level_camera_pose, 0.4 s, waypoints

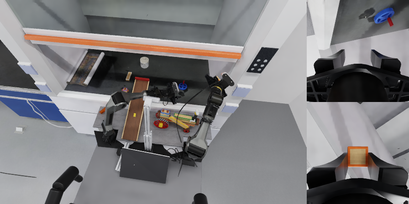R 371 719 667, 33 34 88, -71 -53 47, 31. L 190 984 777, 75 51 41, -26 -33 90, 54. Camera 1108, 1 82 58, 100 -1 0
R593680417533534588429447547031 L547746444575551541474467590054

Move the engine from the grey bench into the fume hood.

R593680417533534588429447547015 L548740432576559526485476596056
